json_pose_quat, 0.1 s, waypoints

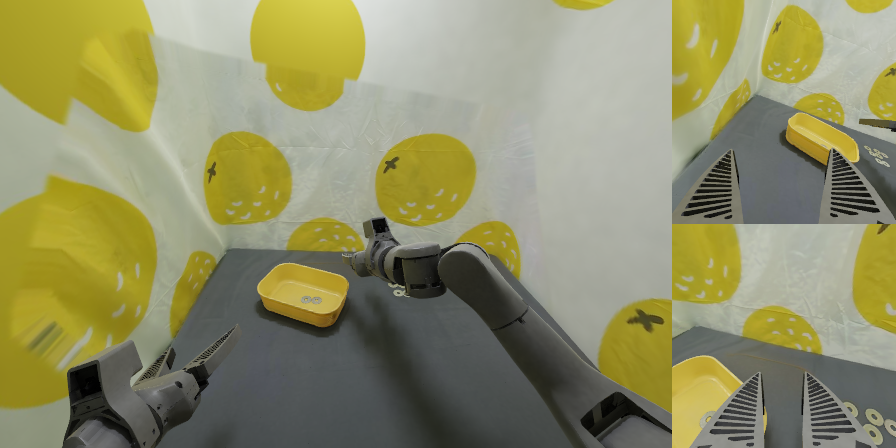R 516 -29 145, 83 26 -50, 30 -95 1, 52. L 210 264 164, 93 1 -36, 13 -94 31, 119. Base. Camera -124 25 584, 88 0 -47, 0 -100 0
{"right": {"position": [0.516, -0.029, 0.145], "rotation": [0.074, -0.855, -0.135, -0.495], "gripper": 0.052}, "left": {"position": [0.210, 0.264, 0.164], "rotation": [0.093, 0.813, 0.143, 0.557], "gripper": 0.119}, "base": [0.000, 0.000, 0.000]}

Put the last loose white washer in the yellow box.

{"right": {"position": [0.528, -0.039, 0.113], "rotation": [0.082, -0.853, -0.137, -0.496]}, "left": {"position": [0.209, 0.264, 0.164]}, "base": [0.000, 0.000, 0.001]}
